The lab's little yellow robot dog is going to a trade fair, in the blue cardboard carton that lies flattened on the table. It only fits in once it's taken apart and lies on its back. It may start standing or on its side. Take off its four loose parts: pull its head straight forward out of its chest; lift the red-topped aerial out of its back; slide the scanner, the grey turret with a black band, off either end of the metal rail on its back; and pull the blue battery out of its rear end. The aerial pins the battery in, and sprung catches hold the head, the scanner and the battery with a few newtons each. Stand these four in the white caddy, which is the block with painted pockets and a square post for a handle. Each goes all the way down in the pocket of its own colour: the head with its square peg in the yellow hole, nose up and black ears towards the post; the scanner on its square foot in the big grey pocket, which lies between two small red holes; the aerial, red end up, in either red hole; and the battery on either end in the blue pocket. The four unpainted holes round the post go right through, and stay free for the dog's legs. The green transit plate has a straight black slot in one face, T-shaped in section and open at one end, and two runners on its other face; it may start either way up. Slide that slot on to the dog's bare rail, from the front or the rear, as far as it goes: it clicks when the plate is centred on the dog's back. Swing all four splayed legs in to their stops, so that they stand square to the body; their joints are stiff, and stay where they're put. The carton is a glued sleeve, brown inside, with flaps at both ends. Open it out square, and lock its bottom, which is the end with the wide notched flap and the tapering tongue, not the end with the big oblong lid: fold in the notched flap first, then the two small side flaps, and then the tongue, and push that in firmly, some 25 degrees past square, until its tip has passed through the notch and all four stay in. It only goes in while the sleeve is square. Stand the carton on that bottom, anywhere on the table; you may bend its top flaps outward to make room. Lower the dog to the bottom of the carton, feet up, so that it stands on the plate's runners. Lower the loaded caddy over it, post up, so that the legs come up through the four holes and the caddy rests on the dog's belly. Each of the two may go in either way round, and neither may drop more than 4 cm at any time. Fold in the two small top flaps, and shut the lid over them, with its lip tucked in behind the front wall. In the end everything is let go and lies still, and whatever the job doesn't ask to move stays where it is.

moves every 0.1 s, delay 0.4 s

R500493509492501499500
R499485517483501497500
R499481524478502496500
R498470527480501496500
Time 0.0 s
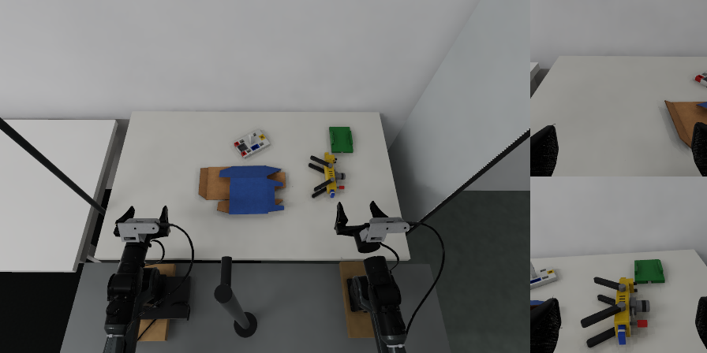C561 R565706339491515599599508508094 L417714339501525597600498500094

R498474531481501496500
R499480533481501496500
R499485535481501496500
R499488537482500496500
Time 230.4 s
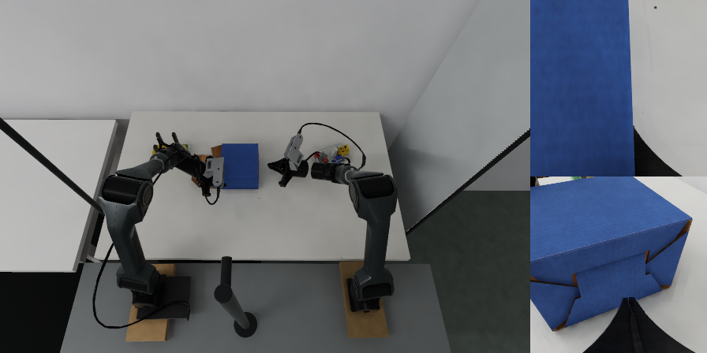C561 R506738390416542534538501593000 L464746375554584500500499400002

R519498501499503499500
R519498501498503500500
R519499501498504500500
R519499502498504500500
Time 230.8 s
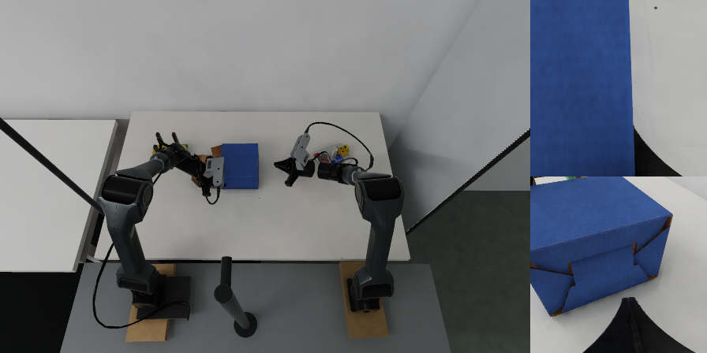C561 R511737390417543536540499592000 L464746375554584500501499400002

R516499502498503500500
R514500503499503500500
R512500503
R511501503
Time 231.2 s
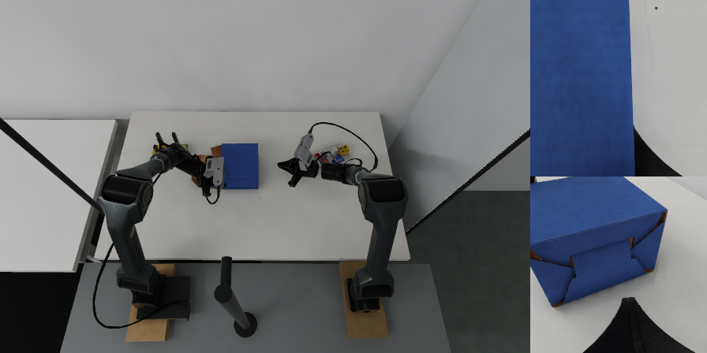C561 R514736389418544537540499592000 L464746375554584500501499400002

R510500504
R510500504
R508500504
R505500502
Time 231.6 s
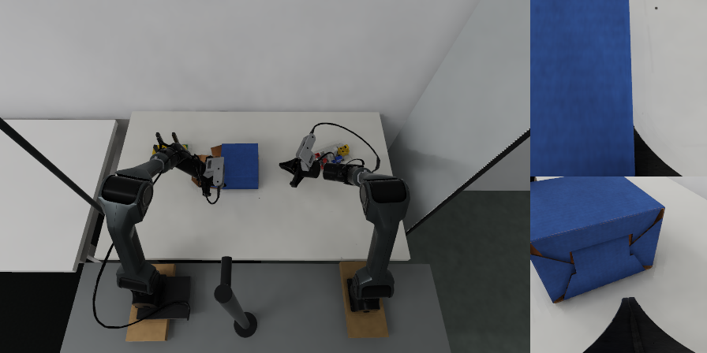C561 R515736389418544537541499591000 L464746375554584500501499400002

R502500501
hold
hold
hold
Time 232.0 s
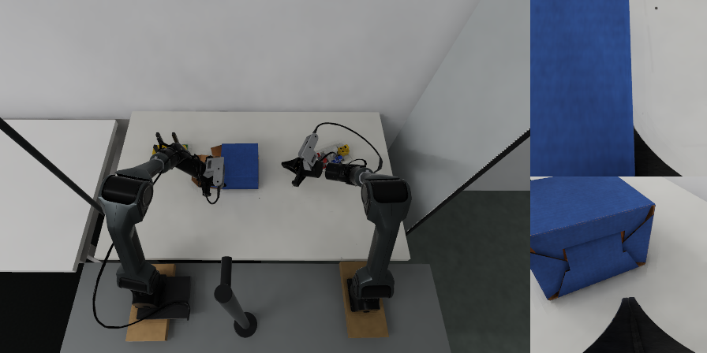C561 R517736390419544538542499591000 L464746375554584500501499400002

R515484508504504498500 L503477501502501500498
R530468517509509496500 L507453502504502500498
R533468529511514494500 L506450502508505503498
R530478538511517493500 L506454502513509505498
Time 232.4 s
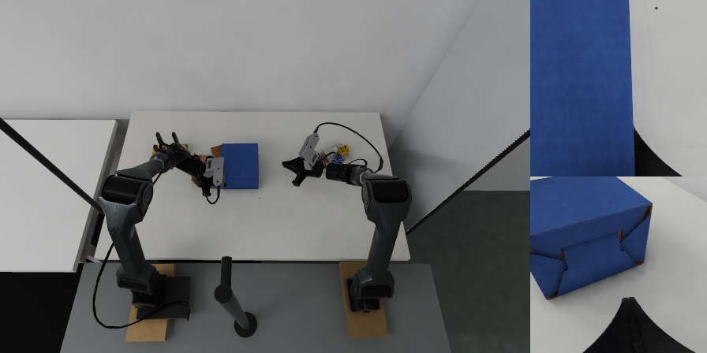C561 R517736390419544539543500590000 L464746375554584500501499400002

R520490534508515494500 L504469501512509506498
R522490538509517494500 L503477504514510507498
R525487540510518493500 L503480508516511508498
R522487536509516494500 L503482510516510507498
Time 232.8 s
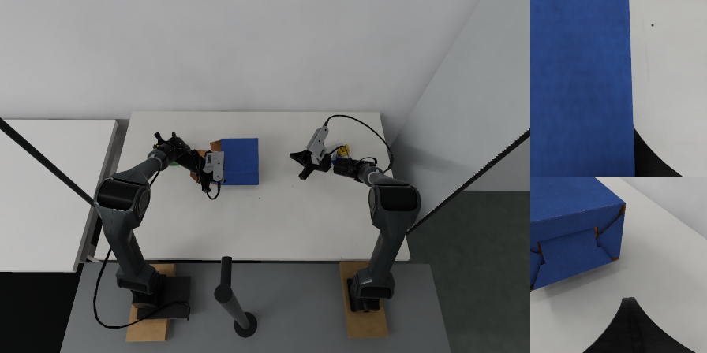C561 R524727394424542549549490586000 L465738375552585501501500400002

R525485536508517494500 L504481514518510508498
R527483536508518494500 L504481517520511509498
R524484531507516494500 L504481517519510507498
R527482530506517494500 L504480519520510508498
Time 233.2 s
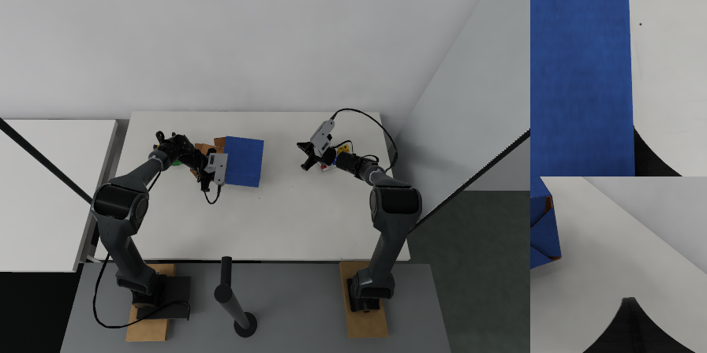C561 R531725404435542563561480576000 L465733373545589503490508401002

R530481530505518493500 L505479520521511508498
R526482526504516494500 L505480520519510507498
R530481525503518494500 L505479521520511508498
R533480523503519494500 L506477522521512509498
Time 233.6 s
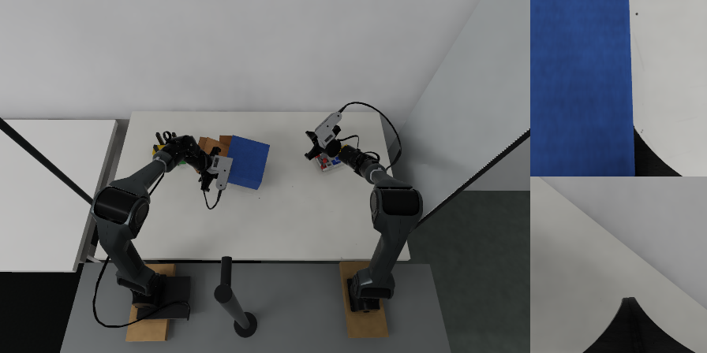C561 R539721413449541576572472563000 L466732374537593508478517404002

R527482519502516495500 L506478522520510507498
R531482516500517495500 L506476523521511508498
R534481515498519495500 L507475526523513509498
R537482510495521496500 L508473528525515511498
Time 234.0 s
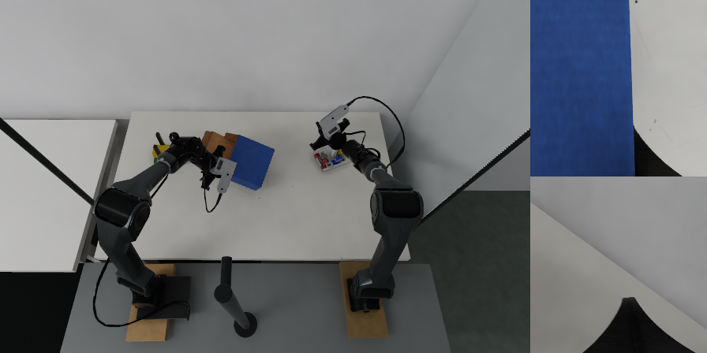C561 R548718420466541585580466549000 L467731376529595514465524409002

R537484505492521497500 L509471529527516512498
R529489496488519500500 L509470530527517512498
R521493490485516502500 L510469530527517512498
R506497482482510505500 L511468531527517512498
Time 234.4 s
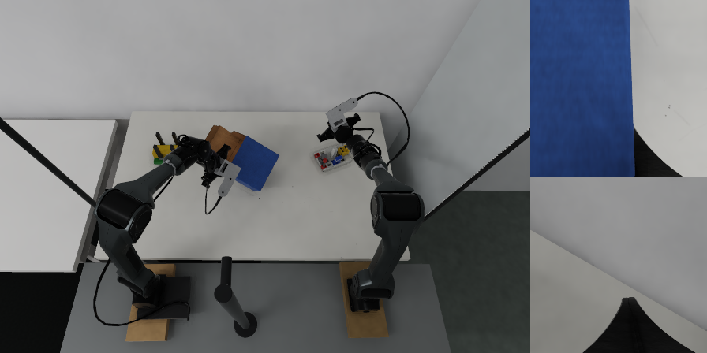C561 R559715425486544589587463532000 L467730378521595522452529418002

R494500477480505507500 L512467531527518512498
R478499473480498510500 L512467531527518512498
R469497471481494511500 L513467530526519512498
R463493471484490511500 L513468529525518512498
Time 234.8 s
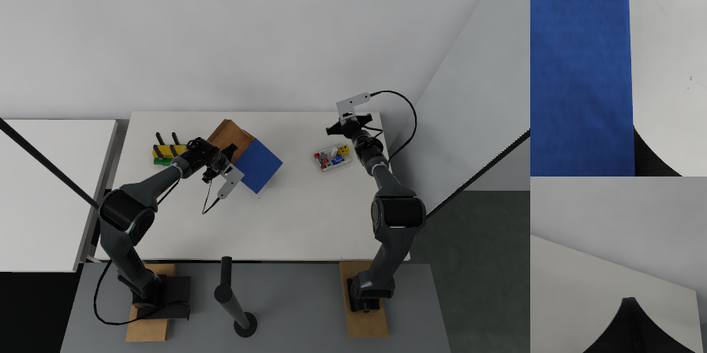C561 R570714423505557582594468516000 L468728382511593535434533432002

R459490472487488511500 L514470527524518512498
R465491478490489508500 L513473523521516509498
R465489478492488508500 L513476521519516509498
R463488477492486508500 L512477520519517510498
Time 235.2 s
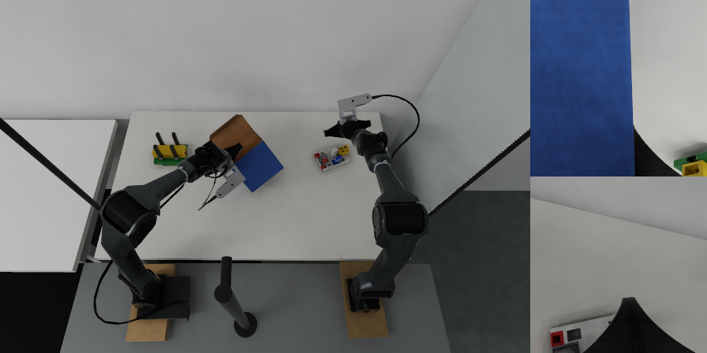C561 R564716414497574567597486519000 L469724387503587549421532448002

R464487477493486508500 L513477519518516510498
R462484476494485509500 L513476518518517510498
R460482474494484509500 L513476517518517511498
R461482474495484509500 L513477516517517511498
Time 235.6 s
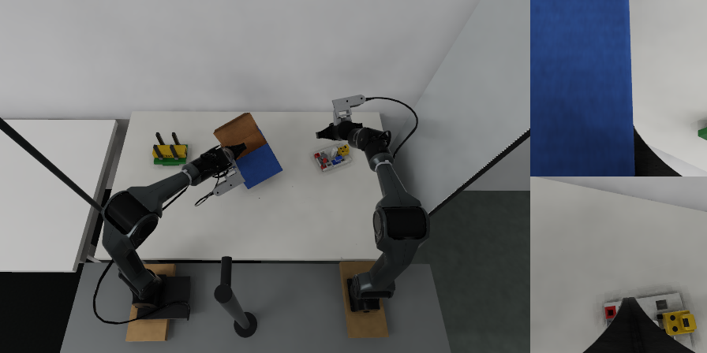C561 R554713408482580558596502527000 L470722391500580559412528461002

R460480472495483510500 L512478516517518512498
R459478470496482510500 L511480515516518512498
R460478470496482510500 L511481513516518512498
R460477468496481511500 L512486512515519513498
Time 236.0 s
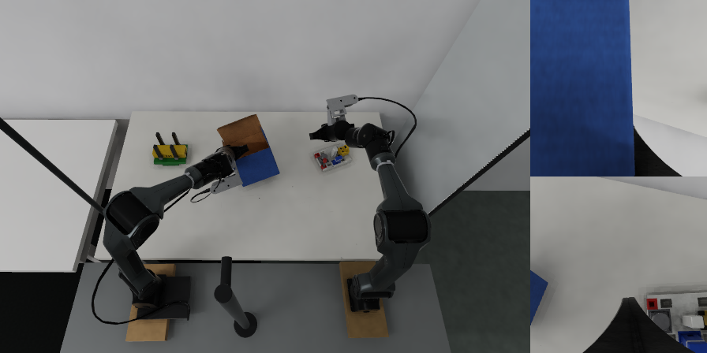C561 R544708402467580551592514537000 L470720393497574567406521473002

R459477465496479512500 L512489511514520515498
R463480467496481511500 L512490510513519514498
R472486474497485508500 L514491511513516510498
R481492481497489505500 L516492512514513505498
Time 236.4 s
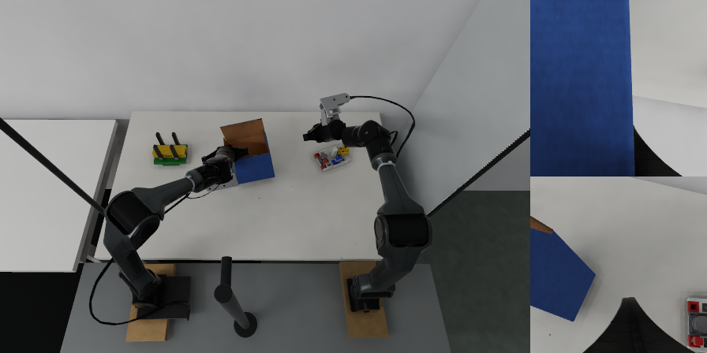C561 R535702396453576544584524548000 L469720395497567574402512485002

R477494490498491503500 L515489510512511503498
R471494494497492503500 L513486508509509503498
R468495497497492503500 L511485506506508504498
R471499498496494502500 L510485505506507504498
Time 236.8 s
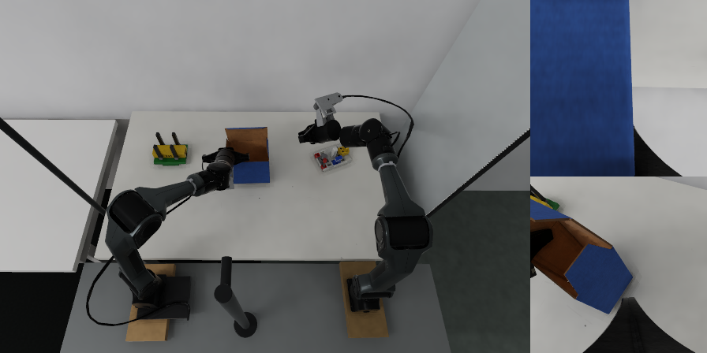C561 R528696391442572538576532556000 L470723397500561579400503498002

R477503498496495501500 L510485505506507504498
R484504497496495501500 L510485505506507503498
R489504495496495501500 L508486505505506503498
R491504494496495501500 L505491504504504502498
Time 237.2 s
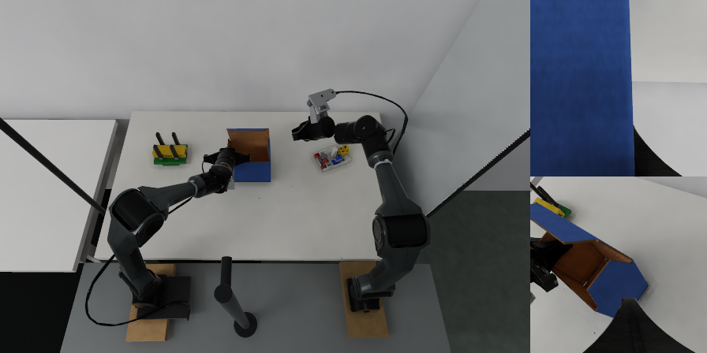C561 R522693391439570537574532559000 L471723398502558582400503500002

R492504493496495501500 L502496502503502502498
R492503492496495501500 L501501501
R492503492496495501500 L500503500
R492503492497495501500 L498506500
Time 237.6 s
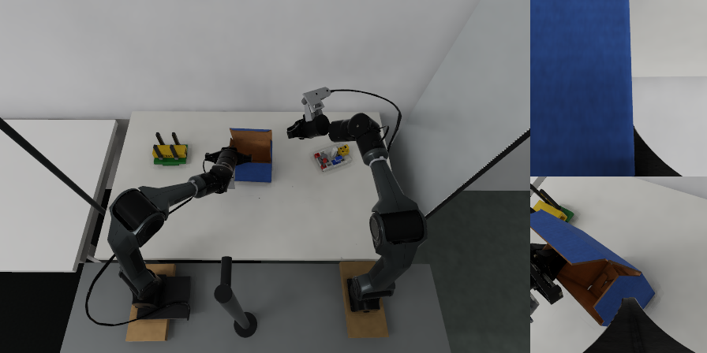C561 R519693393439570537574533559000 L473722399505556583400501505002

R494502493498496501500 L497508500
R496500495 L497507500
R497499497 L498506501
R498500499 L497503501
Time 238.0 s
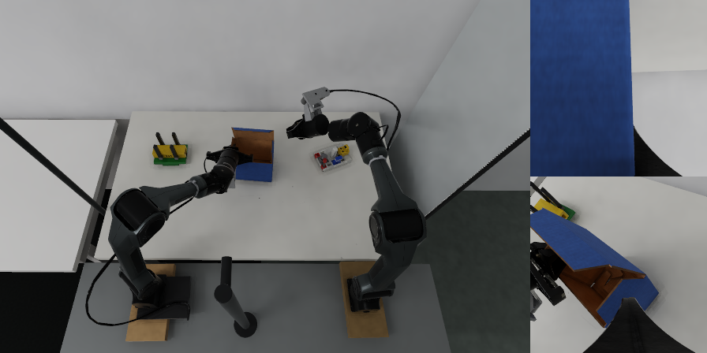C561 R519694393439571535573534559000 L474722399506554584400500507002

L497502500
L497502500
L497502500
L497502500
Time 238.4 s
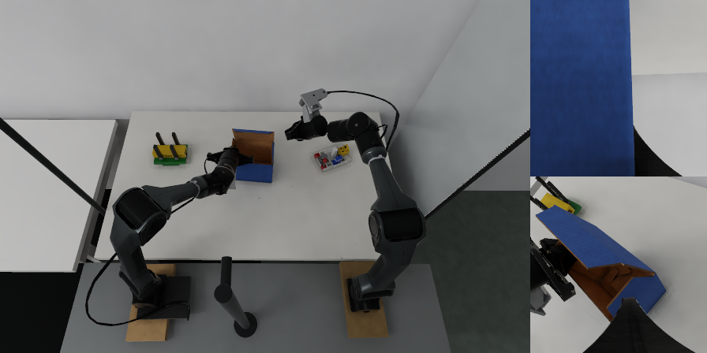C561 R517694391437571532571535561000 L474724399506554584400500508002

L497502500
L497502500
L497502500
L497502500
L497502500
L498502500
L498502500
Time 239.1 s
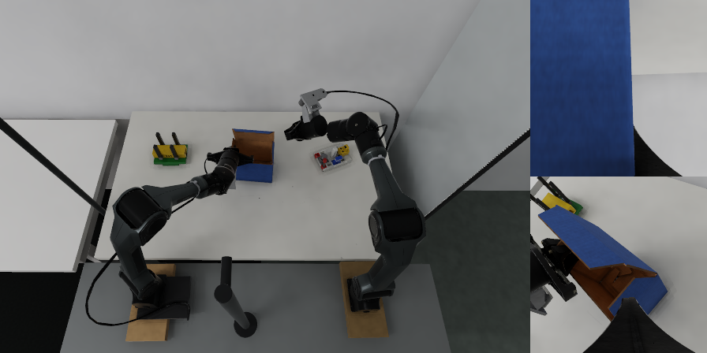C561 R517694391437571532571535561000 L474724399506554584400500507002

L498502500
L498502500
L498502500
L498502500
